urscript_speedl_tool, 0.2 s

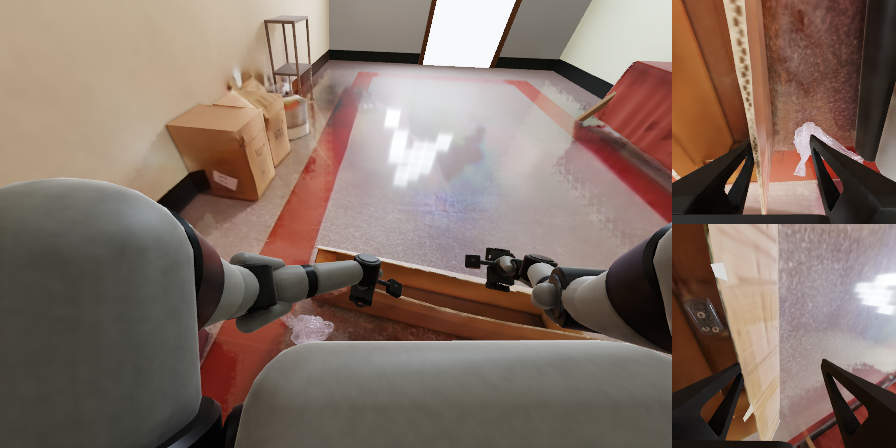R 533 705 458, 11 92 39, 22 -40 89, 89. L 84 706 371, -1 100 0, -27 -1 -96, 63. Base. Camera 917, 0 71 70, 100 0 0

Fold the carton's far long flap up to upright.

speedl(in_tool([0.004, 0.145, -0.054, 0.34, -0.04, 0.02]), a=5) # right
rq_move(2) # right
speedl(in_tool([0.022, 0.030, -0.018, 0.05, 0.02, 0.02]), a=5) # left
rq_move(77) # left
set_base([0.000, 0.000, 0.00])
